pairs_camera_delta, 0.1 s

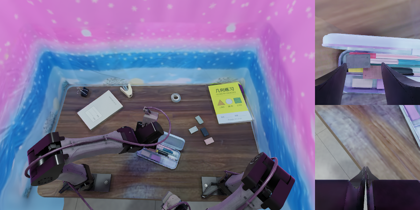R 32 388 738, -66 -30 69, 65 -68 32, 0. L -39 161 860, 23 -7 97, 95 23 -21, 54. Camera 891, -1 -49 -87

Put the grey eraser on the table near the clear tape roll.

R: position x=+0 y=+0 z=+0 rotation rx=+0.0 ry=+0.1 rz=+0.0 | L: position x=-10 y=+8 z=+8 rotation rx=+0.5 ry=-2.1 rz=+1.2 grip=+1
